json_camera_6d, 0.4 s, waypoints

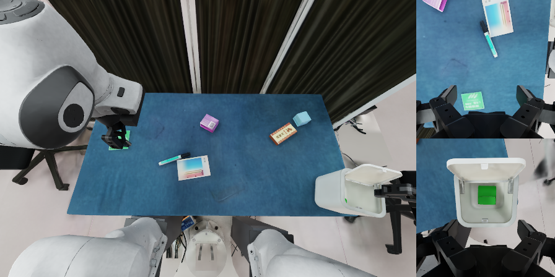R 517 166 458, 0 35 94, 96 27 -10, 85. L -228 -27 489, -2 36 93, -7 93 -36, 85. Camera 750, 0 -36 -93
{"right": {"position": [0.517, 0.166, 0.458], "rotation": [0.288, -0.896, 0.337, 0.958, 0.269, -0.102], "gripper": 0.085}, "left": {"position": [-0.228, -0.027, 0.489], "rotation": [0.997, 0.077, -0.006, -0.074, 0.931, -0.357], "gripper": 0.085}}

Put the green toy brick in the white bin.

{"right": {"position": [0.514, 0.164, 0.433], "rotation": [0.299, -0.890, 0.345, 0.954, 0.280, -0.106], "gripper": 0.085}, "left": {"position": [-0.228, -0.027, 0.489], "rotation": [0.997, 0.077, -0.006, -0.074, 0.931, -0.357], "gripper": 0.085}}
